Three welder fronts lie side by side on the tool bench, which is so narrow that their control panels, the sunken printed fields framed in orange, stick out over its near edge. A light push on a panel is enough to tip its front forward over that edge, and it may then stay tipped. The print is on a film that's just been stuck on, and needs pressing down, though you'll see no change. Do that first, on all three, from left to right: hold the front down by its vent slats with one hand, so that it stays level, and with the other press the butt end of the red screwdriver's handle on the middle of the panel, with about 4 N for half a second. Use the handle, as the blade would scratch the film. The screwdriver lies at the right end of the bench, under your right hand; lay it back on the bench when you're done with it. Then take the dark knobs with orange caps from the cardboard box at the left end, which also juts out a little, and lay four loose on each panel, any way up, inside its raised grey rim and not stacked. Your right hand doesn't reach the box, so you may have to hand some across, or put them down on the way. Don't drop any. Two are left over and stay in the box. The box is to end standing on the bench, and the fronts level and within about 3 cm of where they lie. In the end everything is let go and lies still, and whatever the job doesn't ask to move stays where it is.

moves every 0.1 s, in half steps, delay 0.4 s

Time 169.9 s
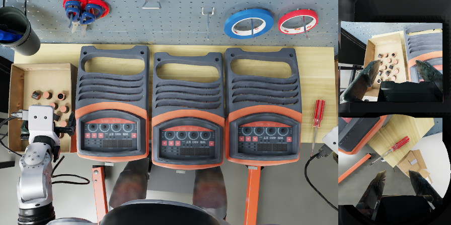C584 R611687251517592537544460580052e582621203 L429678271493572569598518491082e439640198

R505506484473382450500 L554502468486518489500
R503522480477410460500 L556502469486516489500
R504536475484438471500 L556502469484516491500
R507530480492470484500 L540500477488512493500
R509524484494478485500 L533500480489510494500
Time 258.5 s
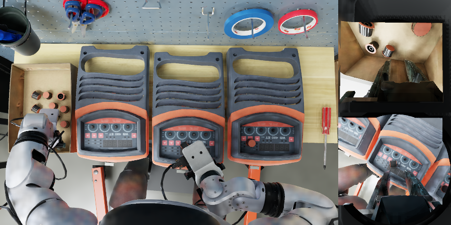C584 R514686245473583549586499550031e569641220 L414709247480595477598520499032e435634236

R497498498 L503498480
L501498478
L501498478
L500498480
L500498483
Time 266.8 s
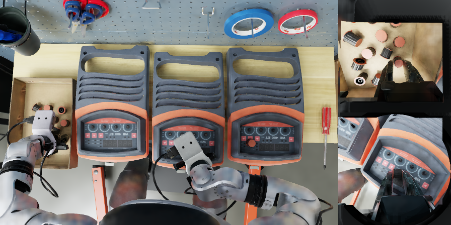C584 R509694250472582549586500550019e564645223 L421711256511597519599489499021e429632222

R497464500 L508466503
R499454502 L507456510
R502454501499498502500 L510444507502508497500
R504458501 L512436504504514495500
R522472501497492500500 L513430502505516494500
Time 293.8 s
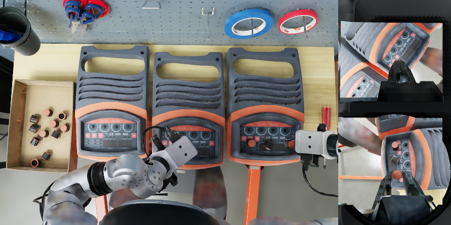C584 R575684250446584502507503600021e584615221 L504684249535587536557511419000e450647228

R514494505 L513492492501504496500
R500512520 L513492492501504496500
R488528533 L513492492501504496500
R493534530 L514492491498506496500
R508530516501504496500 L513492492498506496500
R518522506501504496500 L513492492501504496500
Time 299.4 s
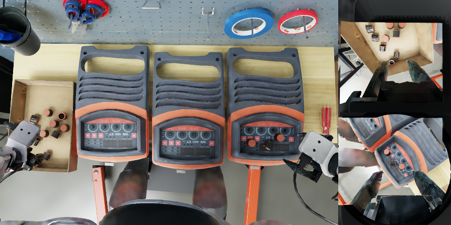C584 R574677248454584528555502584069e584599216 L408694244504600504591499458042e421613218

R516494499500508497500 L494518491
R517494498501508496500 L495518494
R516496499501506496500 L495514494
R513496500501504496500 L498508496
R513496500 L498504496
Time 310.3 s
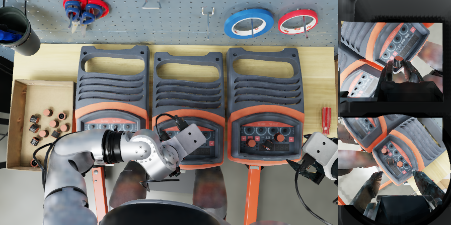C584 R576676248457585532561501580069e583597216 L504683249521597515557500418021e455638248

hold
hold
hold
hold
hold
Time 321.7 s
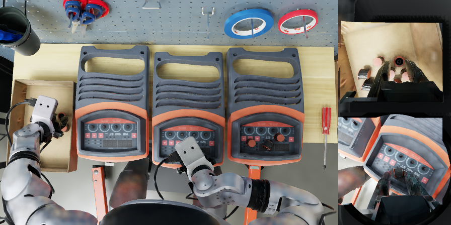C584 R510693248472582549586499550028e565645221 L419711272513590541596499472031e433636230

R499500502499500502493 L505500504500500500493
R499500502499500502495 L503500502500500500493
R499500502500500500495 L502500501498500499495
R500500503500500500506 L502500501498500499495
R500490503 L503496502500500500506
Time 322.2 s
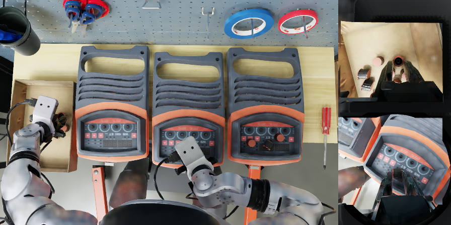C584 R510693248472582549586499550020e565645221 L419711272512590541596499472022e433635229

R500480503 L504490505
R500464503 L507484508
R499454502 L508478509
R504456501 L508470509
R512462501499496502500 L510464513
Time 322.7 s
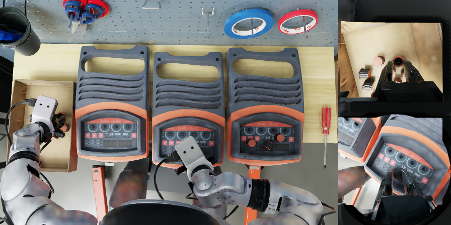C584 R509692248472582549586500551019e565645221 L418710271512591540596500472022e432634229

R530476503500488500500 L512450511502504494500
R542484504500482500500 L514438508502510494500
R548490503499482502500 L515430506502512494500
R546492505499482504500 L520430510503512492500
R547492508502484504500 L527430508505514494500
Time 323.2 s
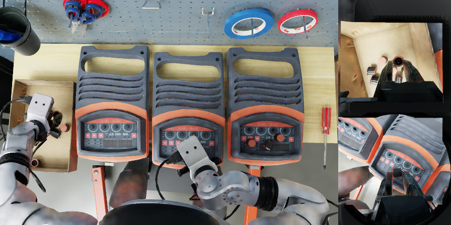C584 R512685248471583549585499552019e568642222 L418704272511591540596501471022e428630226

R548492509502484504500 L531430506506516492500
R543492510502484504500 L557448500506516492500
R543492510502486504500 L578464499506514492500
R533496510503488502500 L578476499506512492500
R534496511503490502500 L579484494505510494500
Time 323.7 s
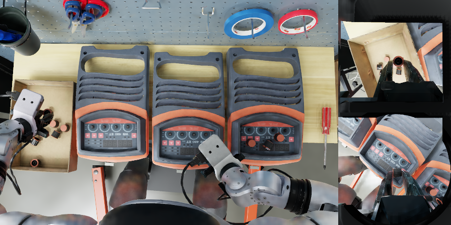C584 R526684247466584542577499564019e579627221 L418688271516591539592500461022e422617223

R536496512502488501500 L582490491505510494500
R539496512503490500500 L578492489504510495500
R539498512503490500500 L577494488502510497500e500512490
R543498510503490500500 L581496486502512497500e502520491
R542498511504490498500 L577494488504512498500
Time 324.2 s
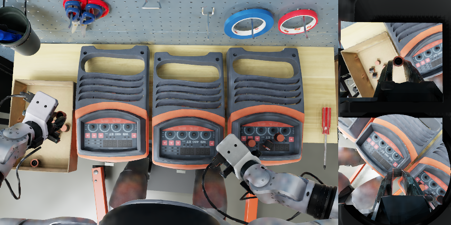C584 R533683247461584538571501570019e583617219 L431684269522589539588499453022e420610221

R542498511504488498500 L576494485504512498500
R544498511503488500500 L583496482504512498500
R547498510501490498500 L579498482502512497500
R546498509501490498500 L578496479501514498500
R548498509502488497500 L581498476501514498500
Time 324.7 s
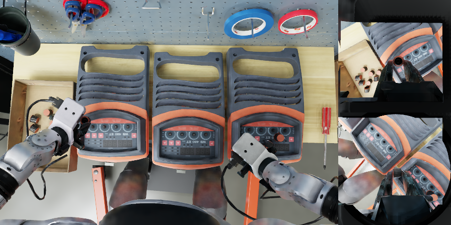C584 R542683248458584534564501577019e584609218 L448683266527588539584498446022e421613220

R548498509502488497500 L578498476501512498500
R550498507502488497500 L576498475501512498500
R552498507502490497500 L581496476500514497500
R550500507501490496500 L578496476500514497500
R551498508501490496500 L579496472500514497500
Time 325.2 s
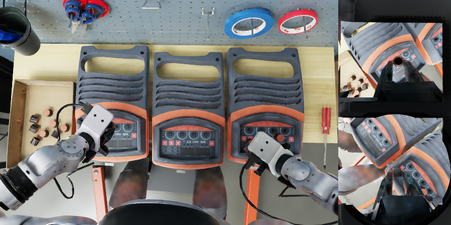C584 R551683248455584530557502582019e584605217 L465683262531587538579498439022e423621221

R554498508501488496500 L581498468500514497500
R553496510504490495500 L577496470500514497500
R554498508504490495500 L576496472500516497500
R555498506501488496500 L580496470500516497500
R554498508501490496500 L576496472500516497500
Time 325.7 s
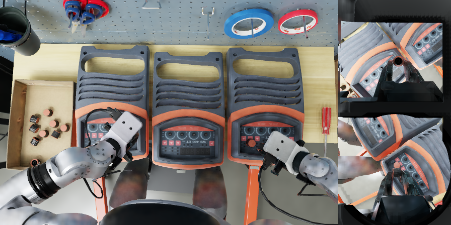C584 R559683248452584525550503587019e584604217 L481683259534586537575499433022e429632224

R553496510502490494500 L574498471500514500500
R552494511504492495500 L579496472500516500500
R549494512504494495500 L576496472500516497500
R548494513504494495500 L569498474501516498500
R546492515505496494500 L565496476501514498500
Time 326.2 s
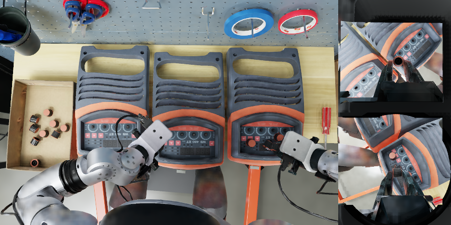C584 R567684248450584521543503590019e585605217 L495683255538586535569499428022e439641228

R545492514505496494500 L563494480502512497500
R536492512505498494500 L545496484501510498500
R533492512504498495500 L539494484501510498500
R533492512504498495500 L537492488502510497500
R533492512504500495500 L537490488502510497500
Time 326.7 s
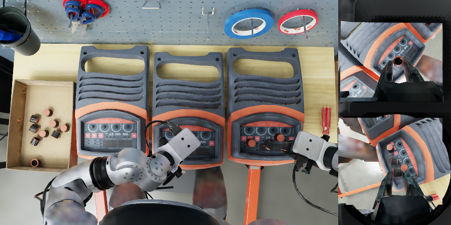C584 R574684248449584517538504593019e585609217 L509683251541586532563499423022e451647231

R530490513505502494500 L533490490504510495500
R528490513505502494500 L533490490504510495500
R525490514505502496500 L530490490504508495500
R526490515505502496500 L533488490502508494500
R526490515505502496500 L533488490502508494500
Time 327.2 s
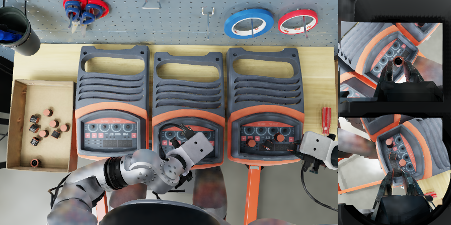C584 R578684248448584515534504594019e584611218 L516684249541586530560499420022e458649231

R524490515506502495500 L526488492501506496500
R520490513506504495500 L520488493501506496500
R519490512504504495500 L516488492501506496500
R519492512504504495500 L516486495502506494500
R519492512504504495500 L516486495502504494500
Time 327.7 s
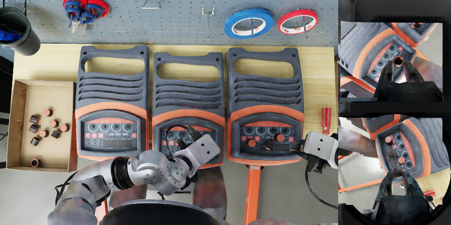C584 R580684248448584515533504594019e584612218 L519684248542586530558500418022e460649232

R518490513504504495500 L516486495502504494500
R516490512504504495500 L515486494502504494500
R516490512504504495500 L516486492502504494500
R518490513505504496500 L516486492500506493500
R519490512505504494500 L516486492500506493500
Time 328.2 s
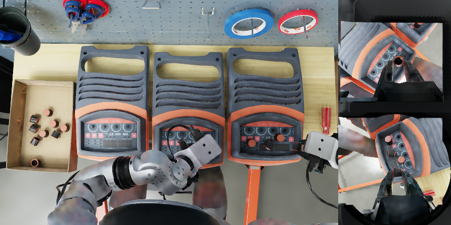C584 R580684248448584515533504594019e584613218 L519684248542586530558500418022e461649232

R520490513505504494500 L516486492500504493500e509504494
R516492512504504495500 L518486493502504494500
R517494510504504495500 L516486495502504494500
R519492512504504495500 L518484493502506494500
R519492512505504494500 L518484493500504493500
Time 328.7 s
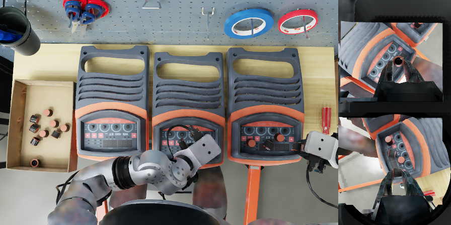C584 R580684248448584514532504595019e584613218 L519684248541586530558500418022e461649232

R517492510504504495500 L518484493500504493500
R516492512505504496500 L518484493500504493500
R517492510504504495500 L518486493500504493500
R519490512505504494500 L518486493500504493500
R517490510504504495500 L518486493500504493500
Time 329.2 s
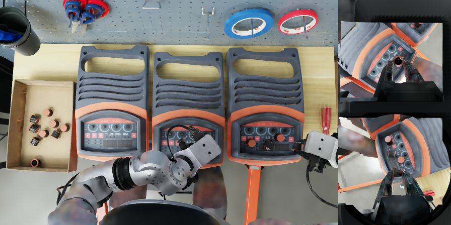C584 R580684248448584514533504594019e584613218 L519684248541586530558501418022e461649231

R517492510504504495500 L517486490500506493500
R518492509504504495500 L516486492500504493500
R519492512504504495500 L518486493500504493500
R519492512505504494500 L518486493502504494500
R517492510504504495500 L516486492502504494500
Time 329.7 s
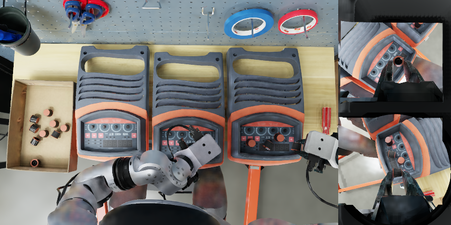C584 R580684248447584515532504595019e584613218 L519684248541586530558501418022e461649231

R517492510504504495500 L516486492502504494500
R518492509504504495500 L517486490500506493500
R519492512505504494500 L517486490500506493500
R519492512505504494500 L516486492500504493500
R517492510504504495500 L516486492502504494500
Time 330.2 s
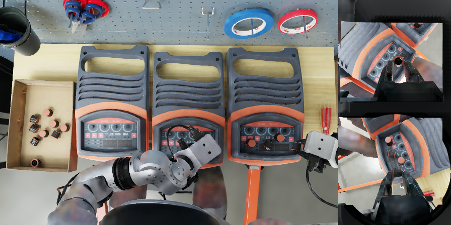C584 R580684248447584514532504595019e584613218 L519684248541586530558501418022e461649231

R518492509504504495500 L516484492502504494500
R518492509504504495500 L516486492502504494500
R508508516504504495500 L542502497500506493500
R498524523504504495500 L567518500500506493500
R503518520503504492500 L556516502501504496500
R514516511502504491500 L532514497
R517516508502504494500 L522512494501504496500
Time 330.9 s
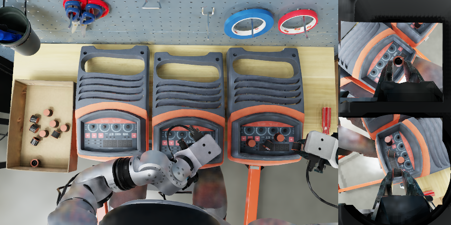C584 R579684249447584515533504594019e584613218 L519685248542586530558501418022e462649231

R518518509502504494500 L525508494500504493500
R521512508503504492500 L522504494503504492500
R522506507503502492500 L522498494503506492500
R520506507502502494500 L519496494502506494500
R521500508504502495500 L516494495501506496500
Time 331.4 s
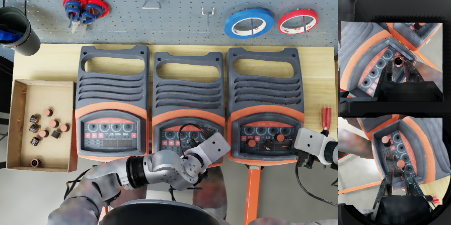C584 R576691250447583516533503594019e583618219 L525691249541586529558500418022e466649233

R520496507504504495500 L516490495502504494500
R520494507502504494514 L518486493502504494514
R517494508502504494511 L518486493502504494510
R520494507502504494505 L518486493500504493505
R520494507504502495500 L519486492500504493500
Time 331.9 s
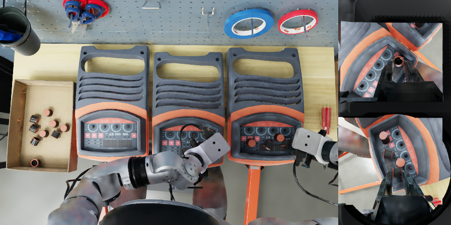C584 R577693251448584516533503594019e582621220 L525693249541586530557501418022e466649233

R520494507502502494500 L518486493500504493500
R520494507504504495500 L519486492502504494500
R518484506502504494500 L517476490501506496500
R521474506502504494500 L516468489501506496500
R521464506 L515454486500506493500
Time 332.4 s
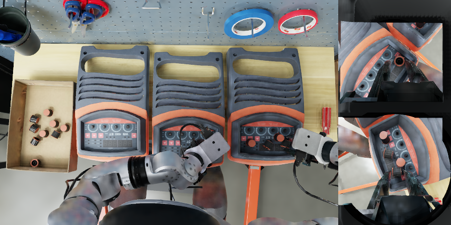C584 R577693250448584516533503594030e583620220 L525693250541586530558501418032e466649233

R521460508504504498500 L515446486499504492500
R518462509504504498500 L487452490499504492500
R513466510504504498500 L459462494498502493500
R510474510504504498500 L455470496499502492500
R511480508504508498540 L458472496500500490500
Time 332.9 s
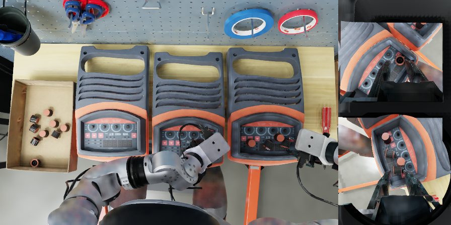C584 R578689250449585515532503595030e583617219 L524690250541586531558502418032e465649233

R513482510504510495540 L451478498499498492500
R514482511504510495525 L457480498499498492500
R513486510504510495506 L460478497497498490500
R514488508505512496500 L453480500499498492500
R516488509504512495500 L457482500499498492500
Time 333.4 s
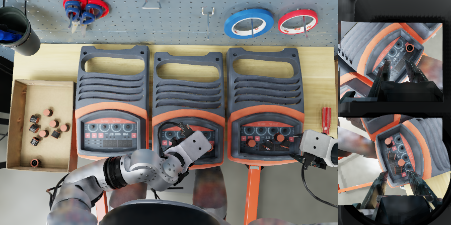C584 R578685249448584515533504594054e584613218 L511687251539587532560503420032e455648231

R516490509504512495500 L457482500500498490500
R516490509504512495500 L452484504500496490500
R515490506504512495500 L455484506502496491500
R514490508502512497500 L460482507502496491500
R514490508501512496500 L451484508502494491500
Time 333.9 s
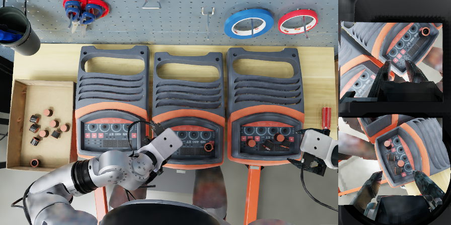C584 R577683249449584518538503592069e585609217 L495686251537588531564500423032e439641227

R517490508502512494500 L454486508500496493500
R518490506502512494500 L456486512502496491500
R515490506504512495500 L452486511503494492500
R515490506504512495500 L453490510502494494500
R515490506504512495500 L451490516503494492500
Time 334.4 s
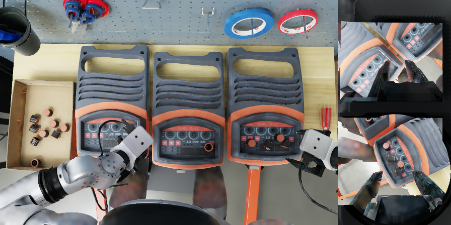C584 R577682249450584521543503590069e585607217 L478686252534589532568500427032e428630223

R514490505502512497500 L445492516502494494500
R515490506501510496500 L446492515504494495500
R515490506502510494500 L448492516504494495500
R515490506502512494500 L440494517504492495500
R514490505504512495500 L445494516502492497500
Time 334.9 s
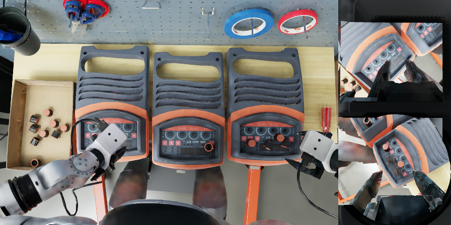C584 R576681249451584524549503587069e585605216 L464685253533589532572499430032e422617220

R514490505501512496500 L442494517502492497500
R514490505501512496500 L438496516502492497500e499480494
R516492505501510496500 L440498513500492497500e500486493
R515492504504510495500 L438496519502492497500
R516490505504512495500 L431494518501492498500
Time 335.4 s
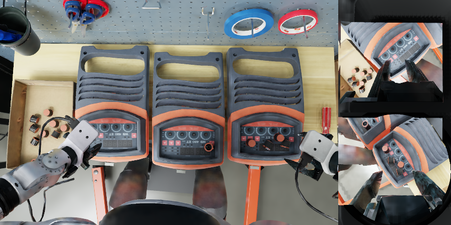C584 R576681248453584527553503585069e584603216 L451685254531589534575500433032e420608219

R514490505504510495500 L435496514501490498500
R512490507502512494500 L433498512500490500500
R514490505501512496500 L428500513500490500500
R515492504501510496500 L432502511500490500500
R515492504501512496500 L442520511500488500500
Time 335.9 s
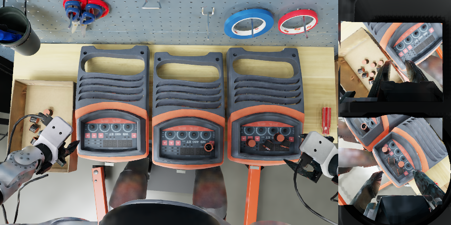C584 R575680248454584530558503581069e584601216 L434684256529589534578499437032e420605218

R513490502502512494500 L448536509500488500500
R515490504502510494500 L462534501498492503500
R513492502501510496500 L474540491495494504500
R515492504501510496500 L489542494496496502500
R516492502501510496500 L495544496497496500500
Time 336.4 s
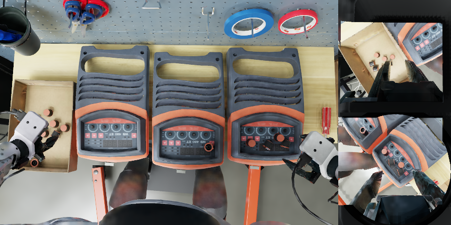C584 R574678248456584532563503577069e584599216 L422687260527588538583499444032e420609217

R518494503502508494500 L493528492496496502500
R516494505502506494500 L495524494
R514494505502506494500 L500522497
R515494504501506496500 L501524498497498500500
R516494502501506496500 L500520497
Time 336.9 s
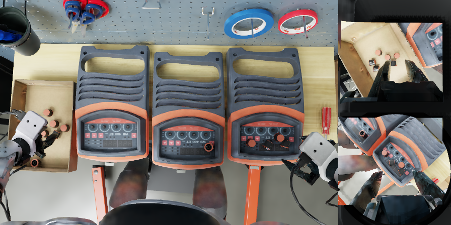C584 R574678247458584534567503574069e583597216 L419694260525589538584499446032e421618217

R518494503501506496500 L501520498497496500500
R516494505502506494500 L501520496
R516494505502506494500 L502520497
R515496504502504494500 L501514498
R518496503501504496500 L503508500
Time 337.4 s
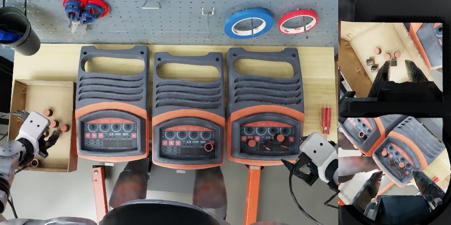C584 R574677247459584535569503573069e583597216 L419698260524590537585499447032e423622217

R518496503501504496500 L503504500
R516496505501502496500 L504504501
R516496505502502494500 L504502501
R516496505502502494500 L504502501
R516496505502502494500 L504502501
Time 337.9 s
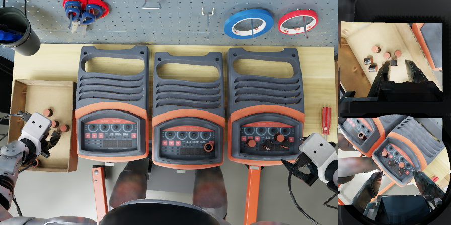C584 R573677247459584536570503571069e583596216 L418701259523590536586499448032e424624218

R518496503500502493500 L504502501
R518496503499502494500 L504502501
R518496503 L504502501
R516496505 L504502501
R518496506502502494500
R518496506502502494500
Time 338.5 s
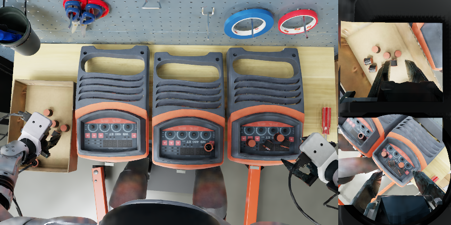C584 R573677247459584537570503571069e583596216 L418701259523590536586499448032e424624218

R517496508502502494500
R517496508502502494500
R516496505
R515496506
R515496506
R516496505
R516496505
R516496505
R515496506
R516496505
R514496505
R514496505
R514496505
R514498505
R514498505 L507520508
R512496504 L512540514
R511496506 L510546513
R509498504 L498538506
R509498504 L494528501
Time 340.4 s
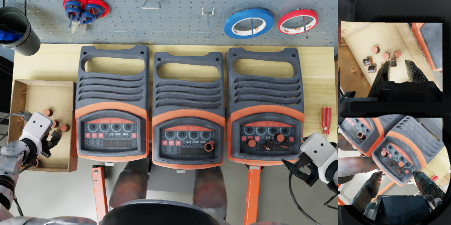C584 R574677247461584536570502571069e583596216 L419702260524590537586498449032e425626219

R509498504 L494524501
R509498504 L497518500
R509498504 L497514500
R509498504 L497508498
R506498505 L497504498
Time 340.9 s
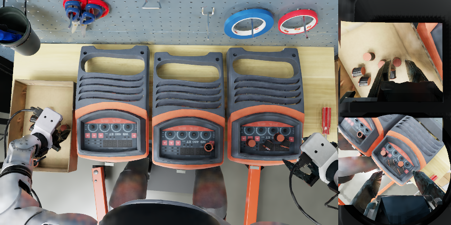C584 R574677247461585536570502571069e583596216 L422710263524590537586498449032e430633223

R505498504 L500502497499500502495
R503498502 L501500498500500500495
R503498502 L501502498500500500493
R500498503 L498502499499500502493
R500498503 L498500499499500502493
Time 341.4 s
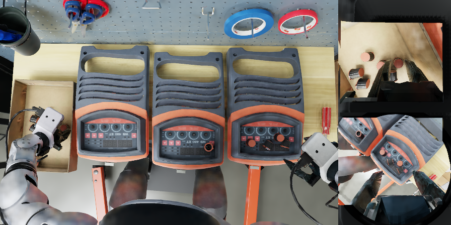C584 R575677247462585536571502571069e583596216 L421712264523590537586499449031e432636225

L498500499499500502493
R500498503 L498500499499500502493
R503498502 L497500498499502502495
R503498502 L497500498500502500495
L497494498500500500506
